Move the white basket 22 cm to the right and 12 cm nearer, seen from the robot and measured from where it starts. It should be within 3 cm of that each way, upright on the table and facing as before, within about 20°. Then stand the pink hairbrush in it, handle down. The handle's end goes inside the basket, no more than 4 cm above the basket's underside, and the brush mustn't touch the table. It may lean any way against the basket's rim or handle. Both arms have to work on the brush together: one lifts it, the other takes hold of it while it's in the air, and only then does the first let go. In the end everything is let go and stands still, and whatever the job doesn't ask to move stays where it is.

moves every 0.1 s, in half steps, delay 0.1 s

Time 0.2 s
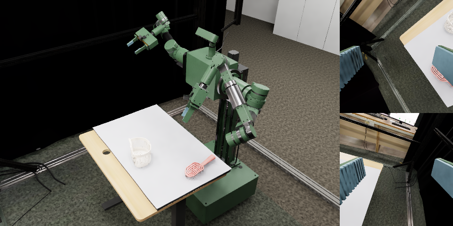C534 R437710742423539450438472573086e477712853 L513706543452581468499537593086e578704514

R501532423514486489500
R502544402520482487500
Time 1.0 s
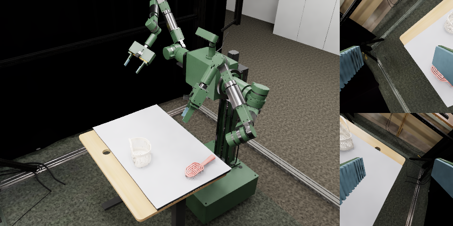C534 R438727700445565447417467545086e474645814 L513706543452581468499537593086e578704514

R501548384522480486500
R501548386522480486500
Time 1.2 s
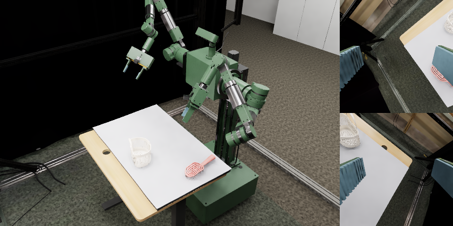C534 R438731687452571449413467536086e467639797 L513706543452581468499537593086e578704514

R503550386522480486500
R501548386520482487500
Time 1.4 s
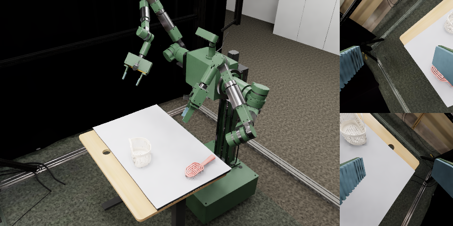C534 R439736675460578451409469526086e459637781 L513706543452581468499537593086e578704514

R503548386522480486500
R503546384522480486500
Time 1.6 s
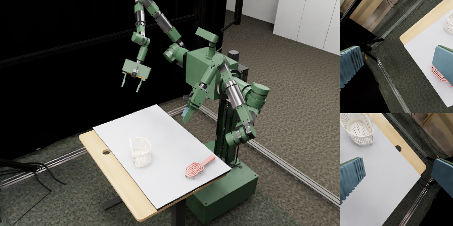C534 R439741662467583455406471516086e452640767 L513706543452581468499537593086e578704514

R501546386520482487500
R501548386520482487500
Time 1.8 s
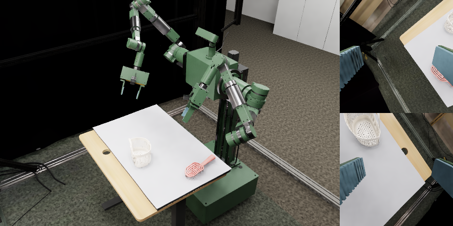C534 R440746650474588460404474506086e446645752 L513706543452581468499537593086e578704514

R501548386522482486500
R499546387522482486500
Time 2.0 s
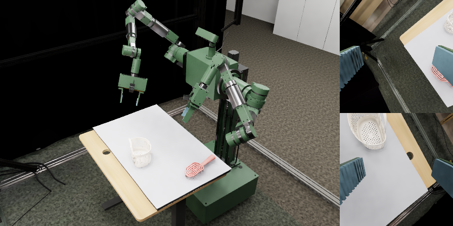C534 R440751637481592466402478497086e441652738 L513706543452581468499537593086e578704514

R503546386522482484500
R504546388520482485500
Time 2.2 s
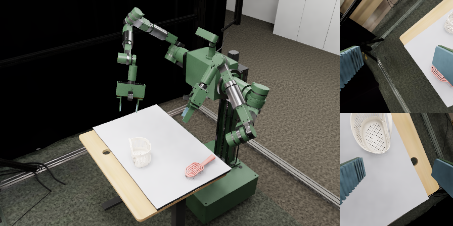C534 R440755625487595473402484488086e439661723 L513706543452581468499537593086e578704514

R501546386520482487500
R502542402518484489500
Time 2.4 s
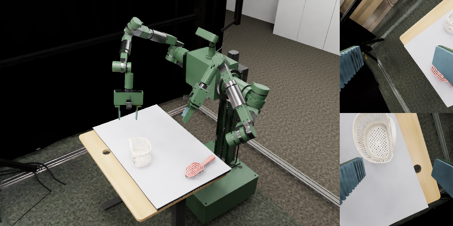C534 R440760613494598479403490480086e440671709 L513706543452581468499537593086e578704514

R504536414516486489500
R500526441511492492500
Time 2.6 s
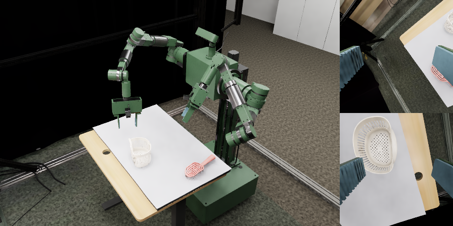C534 R441764602499599486404495474086e446681695 L513706543452581468499537593086e578704514

R498516462505496495500
R497508484
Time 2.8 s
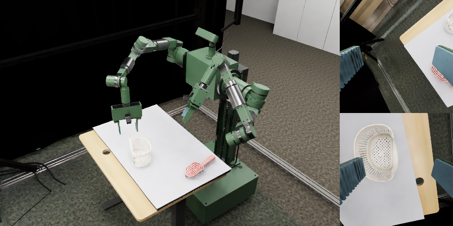C534 R443767596502599490405499470086e452689686 L513706543452581468499537593086e578704514

R493502497
R492498503
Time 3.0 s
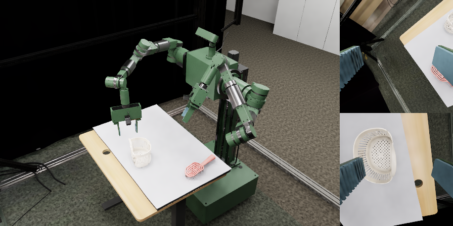C534 R443767595502600491405499469086e454691683 L513706543452581468499537593086e578704514

R492496501
R492498501
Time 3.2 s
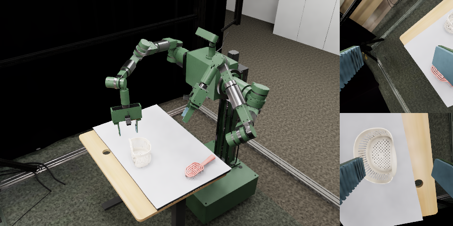C534 R443767595502600491405499469086e454691683 L513706543452581468499537593086e578704514

R490498504
R494498501
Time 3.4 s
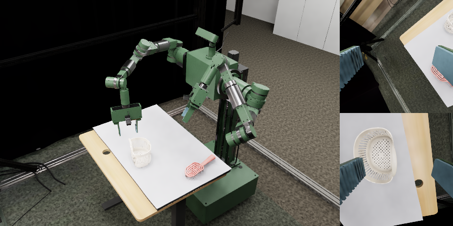C534 R443767595502600491405499469086e454691683 L513706543452581468499537593086e578704514

hold
hold
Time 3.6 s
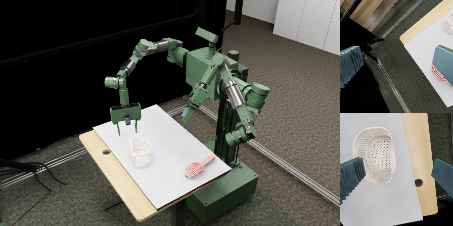C534 R442767595502600491405499470086e453691684 L513706543452581468499537593086e578704514

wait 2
R500512502500500500460
R501522504500498500460
